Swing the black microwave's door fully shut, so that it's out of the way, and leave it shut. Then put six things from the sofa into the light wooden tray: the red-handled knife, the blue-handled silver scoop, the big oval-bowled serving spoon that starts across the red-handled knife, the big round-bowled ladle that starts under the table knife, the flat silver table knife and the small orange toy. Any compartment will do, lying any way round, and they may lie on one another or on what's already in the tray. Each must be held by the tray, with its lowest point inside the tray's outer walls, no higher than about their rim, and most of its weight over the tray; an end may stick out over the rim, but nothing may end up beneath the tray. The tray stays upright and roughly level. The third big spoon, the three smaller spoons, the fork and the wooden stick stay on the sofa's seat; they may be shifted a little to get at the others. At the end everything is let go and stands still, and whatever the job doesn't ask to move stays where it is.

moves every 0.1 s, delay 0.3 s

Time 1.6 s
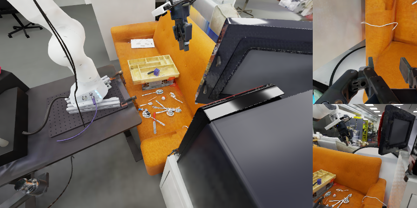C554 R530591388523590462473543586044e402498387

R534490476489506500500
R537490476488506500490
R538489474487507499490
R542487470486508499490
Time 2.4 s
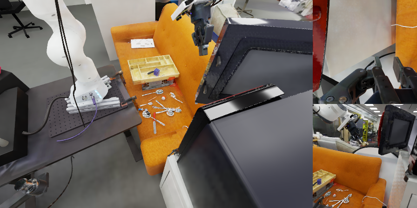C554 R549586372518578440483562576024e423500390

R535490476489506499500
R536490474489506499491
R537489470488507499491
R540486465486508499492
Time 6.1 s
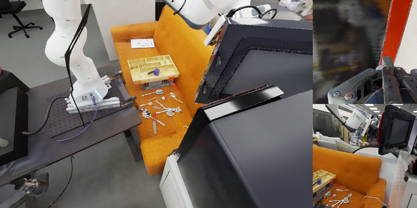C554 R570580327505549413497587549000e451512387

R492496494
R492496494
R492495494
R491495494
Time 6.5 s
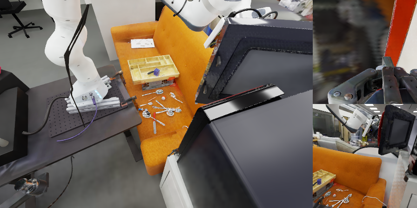C554 R569581324505549413497587549000e451512387

R490494493
R490494494
R490493494
R490493494
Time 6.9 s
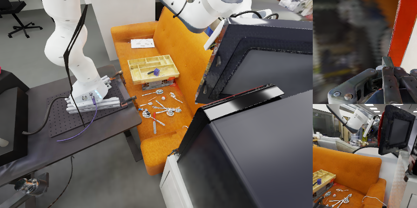C554 R569581322504549413497587549000e451512386

R490493494
R490493493
R490493493
R490493493
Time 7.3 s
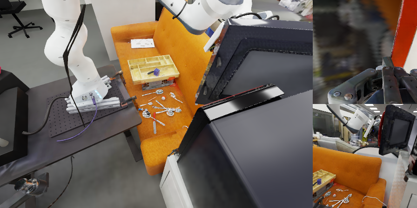C554 R568581320504549413498587549000e451512385

R490493493
R490493493
R490493494
R490493493
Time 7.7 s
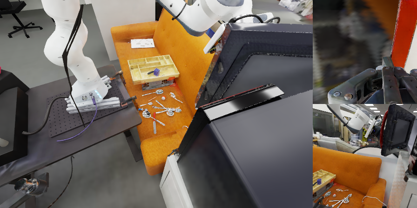C554 R568581317504549413498587549000e450512385

R491493493
R491493494
R491493493
R491493493
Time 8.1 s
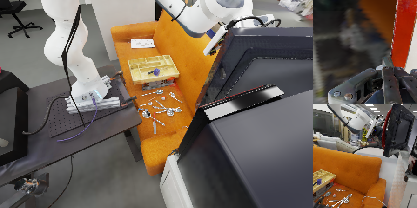C554 R567581315505549413498587549000e450512384

R491492493
R491492493
R491492493
R492492494
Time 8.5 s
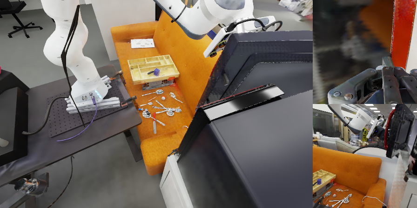C554 R567581312505549413499587549000e450511384

R492493493
R492493493
R492493493
R492493493
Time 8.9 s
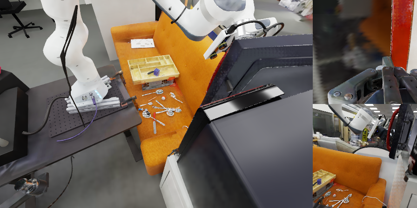C554 R566581310504549413499587549000e450511383

R493493493
R493493493
R494493493
R494493492
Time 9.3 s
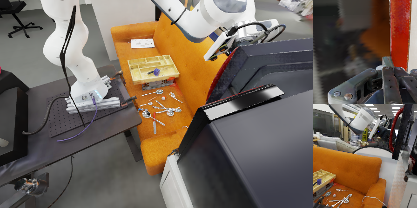C554 R566581307505549413499587549000e450511382

R494493493
R495493493
R496493492
R496493493
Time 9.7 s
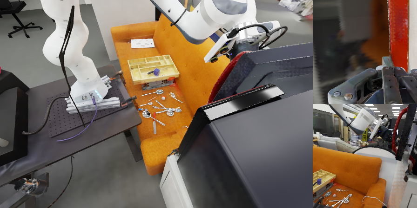C554 R565581305505549413499587549000e450511381

R497493492
R497493492
R498493492
R499493492
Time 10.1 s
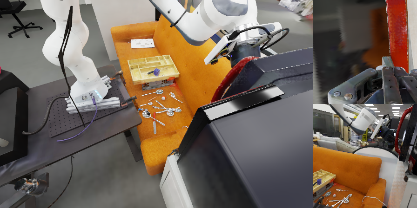C554 R565581302505549413499587549000e450511381

R499493492
R500493491
R501493490
R502493490
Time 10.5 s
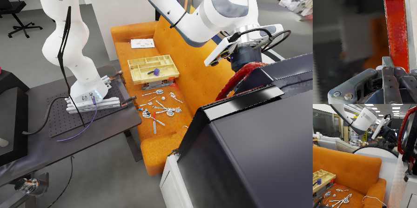C554 R565581300505549413499587549000e449511380

R503493490
R504493490
R505494489
R506494489
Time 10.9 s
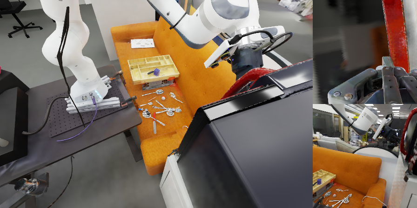C554 R564581297505550413499587550000e449511380

R507494489
R508494486
R508494484
R500500500500500500500
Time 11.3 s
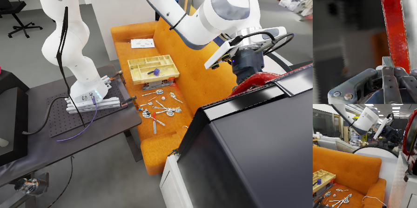C554 R564581296505550413499587550000e449511379

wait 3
R497500507
R494500514
R488500528
R482499540
R477496545
R471497548502500502500
R468500548504500503500
R465504547506501503500
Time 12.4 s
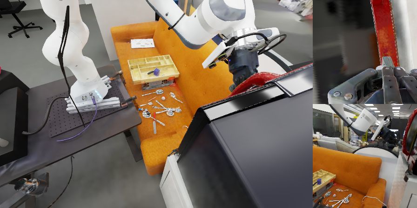C554 R564583300506550414499586550000e449511380

R469502535505502502500
R469508535507502503500
R468513536509502504500
R466518541511502505500
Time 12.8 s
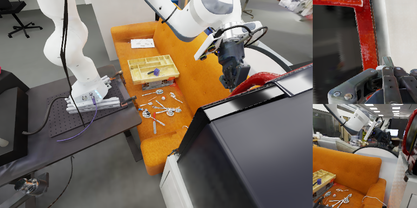C554 R560586314507552415496585552000e444508383

R471512535509501504500
R471512536509501504500
R469513538510501504500
R468517543511500505500
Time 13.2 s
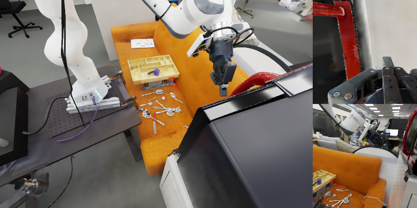C554 R555591323506557418494582557000e440506385

R472511536509500504500
R472512537509500504500
R471514538510500504500
R470517543512499505500
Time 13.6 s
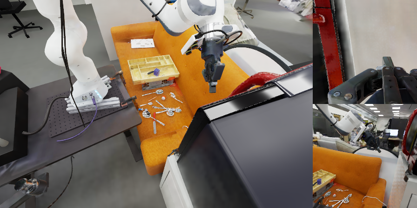C554 R550597331505563422492578562000e438505386

R474512535510499504500
R474512536510499504500
R473513538511499504500
R471516543512498505500
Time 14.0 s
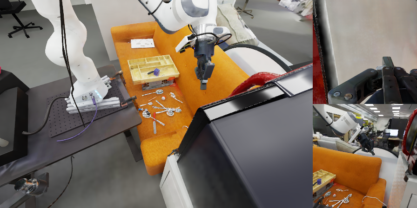C554 R545604341503569427489572568000e435504387

R475511536510498505500
R474511536510498505500
R473513538511498505500
R471516542512498505500
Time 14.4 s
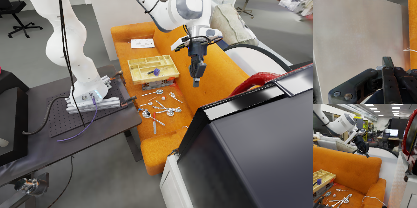C554 R540610350501574433487567573000e434503388

R474510535510498504500
R474511535510498504500
R473513537511498505500
R471516541512498505500
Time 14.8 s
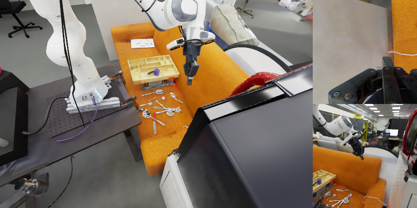C554 R535616359500579439484560578000e433503388

R475511534509498504500
R475512535509498504514
R474514537511498505507
R472518541512498505507
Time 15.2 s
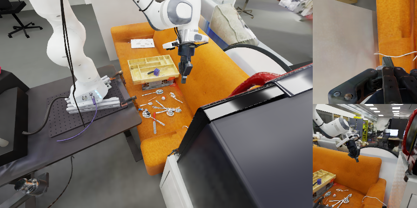C554 R531622367498583445482554582000e432502389

R476513533510498504495
R476514533509498504506
R476516535510498505506
R474520540512497506505
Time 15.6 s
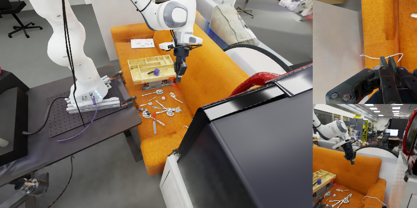C554 R526629377496588452480546586007e432502390

R478515533510498505500
R479518533509498505505
R478521536510498505505
R477525541511498506505
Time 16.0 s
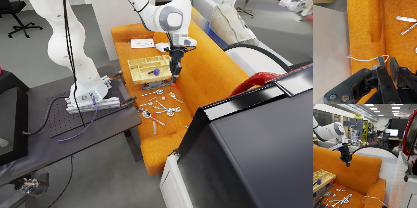C554 R521635386495591459477539589013e432502391

R481521534509498505500
R481522534509498506505
R480524536510498506505
R478527540511498506505
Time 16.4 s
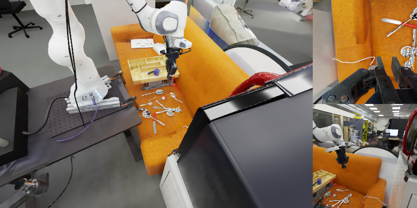C554 R517640393493594465476532591018e432503392

R482521533509498505500
R481522534509498505506
R480523536510498506506
R478526540511498506505
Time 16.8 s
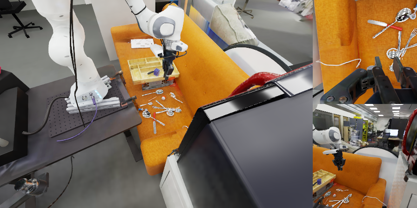C554 R513647402491596472474524593023e435504393

R481521533509498505500
R482521531508498505505
R483518529508498505505
R484517528508498504500
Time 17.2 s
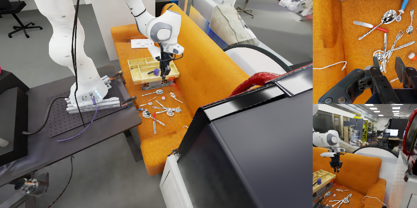C554 R508655412488597481472515595029e438505395

R485515526508498504500
R486513523507498504500
R488510519506499504500
R489508517505499503500
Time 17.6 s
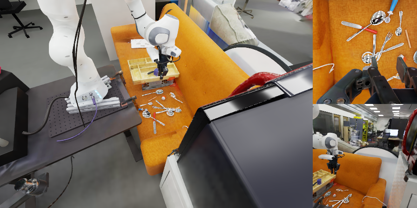C554 R504661419486598486470509595034e442507397

R490506516505499503500
R490506516505499503500
R490506515505499503500
R490506515504499503500
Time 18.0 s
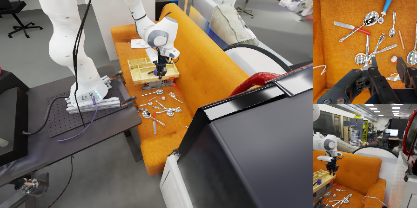C554 R502664422484598489469505595034e444509398

R491505513504499503500
R492503511504499502500
R493501510503499502500
R494500509503499502500
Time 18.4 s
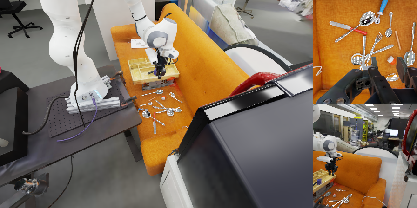C554 R501665424483598491469503595034e445509398

R493500508503499502500
R493500508503499502500
R494500507
R496500504
